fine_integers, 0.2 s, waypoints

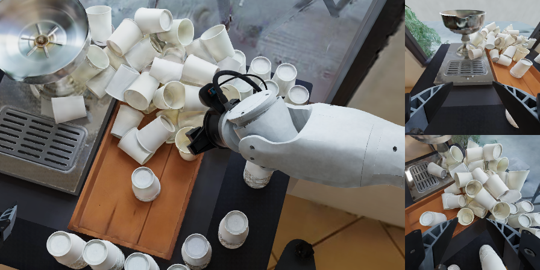R 470 -6 170, 41 33 -85, 59 -81 -3, 54. L 352 398 152, 74 -32 -59, -39 -92 2, 80. Camera 114 24 1061, 36 -2 -93, -6 -100 0
46985,-609,16979,-27135,-8766,-7514,5404,35203,39759,15247,25895,-5115,13075,7960

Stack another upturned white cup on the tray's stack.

52259,-10863,12653,-28166,-5798,-8193,5528,35203,39759,15247,25895,-5115,13075,7960
